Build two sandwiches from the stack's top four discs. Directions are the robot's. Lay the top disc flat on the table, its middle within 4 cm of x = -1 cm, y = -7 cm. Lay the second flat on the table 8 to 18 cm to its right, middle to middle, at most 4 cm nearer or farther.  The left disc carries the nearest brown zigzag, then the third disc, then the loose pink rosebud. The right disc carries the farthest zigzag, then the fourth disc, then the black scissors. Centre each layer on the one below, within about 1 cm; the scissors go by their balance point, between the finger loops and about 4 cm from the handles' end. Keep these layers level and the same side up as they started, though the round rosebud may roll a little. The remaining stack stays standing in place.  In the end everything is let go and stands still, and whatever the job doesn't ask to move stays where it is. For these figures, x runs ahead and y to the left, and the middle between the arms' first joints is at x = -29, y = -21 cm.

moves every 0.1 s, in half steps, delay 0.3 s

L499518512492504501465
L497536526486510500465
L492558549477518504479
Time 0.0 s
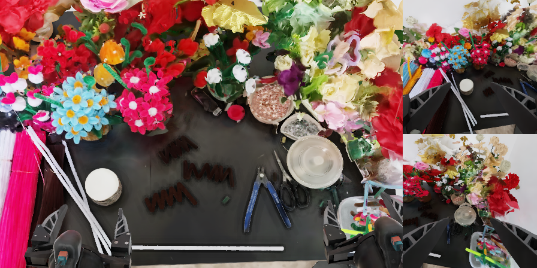C571 R555719296488555583599497516083e572639179 L453722292508556583600499491083e442641175

L489580559467522506500
L489582567467522506500
L489586563467522506500
L491566547475516507500
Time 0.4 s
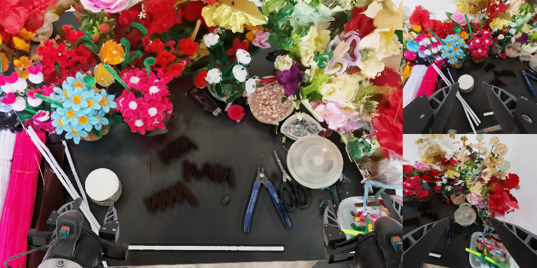C571 R555719296488555583599497516083e572639179 L451734300515570570598499480048e437648187

L492542533483512506500
L499522512490506503500
L495506506
hold
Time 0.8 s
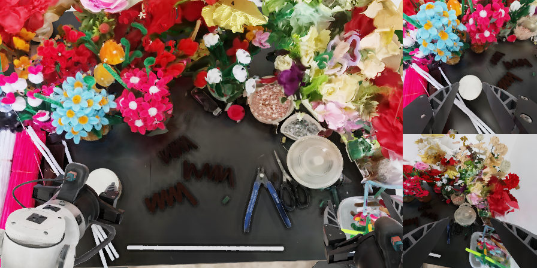C571 R555719296488555583599497516083e572639179 L450747310520582553595498468048e432655205

hold
hold
hold
L500512498
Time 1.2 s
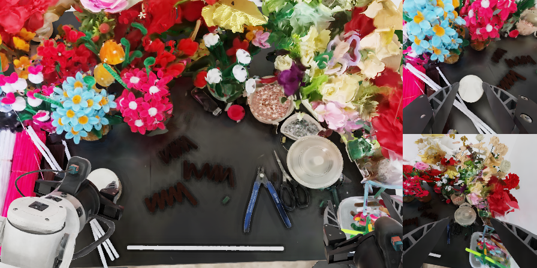C571 R555719296488555583599497516083e572639179 L450748310519583552595498468048e432656209

L500524498
L500526498
L500520498
L500512498
L500508500
L500506500
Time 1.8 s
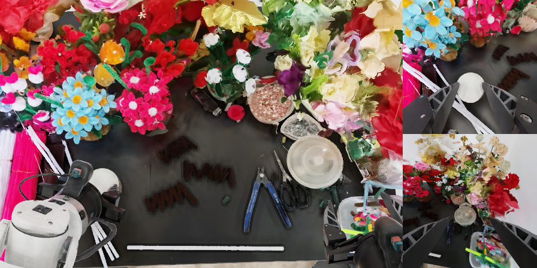C571 R555719296488555583599497516083e572639179 L450752310519583552595498468048e432657210

L498504496
L499504494
L498504496
L498504496
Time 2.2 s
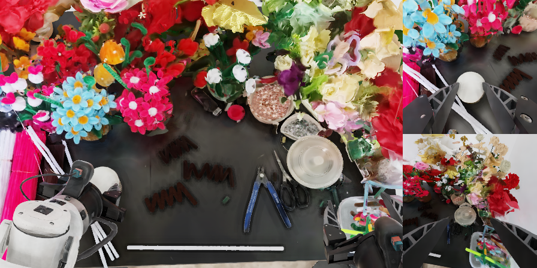C571 R555719296488555583599497516083e572639179 L450753310520583553595498468048e433657211

L498504496
L498504496
L498504496
L500494500
L502486504
L502488504502500500524
L500494502502500500524
L498500500500500500513
hold
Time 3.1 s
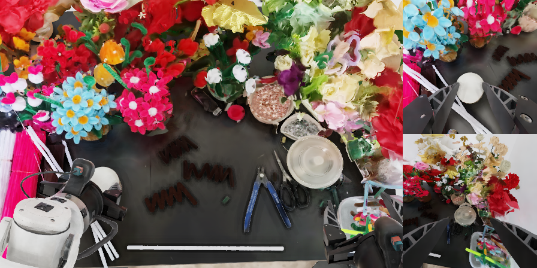C571 R555719296488555583599497516083e572639179 L450752311519583552595498468053e433657211

hold
hold
hold
L498504500
